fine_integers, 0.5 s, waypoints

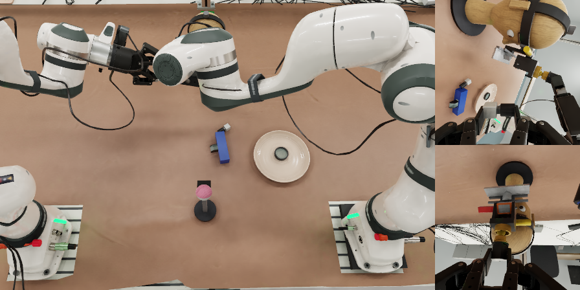R 494 4 321, 78 -20 -60, 22 97 -4, 27. L 426 121 257, -1 -91 -42, 33 -40 85, 48. Camera -202 -9 1072, 42 -2 -91, -3 -100 1
49449,364,32101,2264,22055,-1723,2719,42567,12111,25681,19843,3280,-2295,4841

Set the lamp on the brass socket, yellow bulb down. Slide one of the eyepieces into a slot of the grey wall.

49458,365,31013,2142,22026,-1453,18,42501,12176,25656,19859,3286,-2296,806
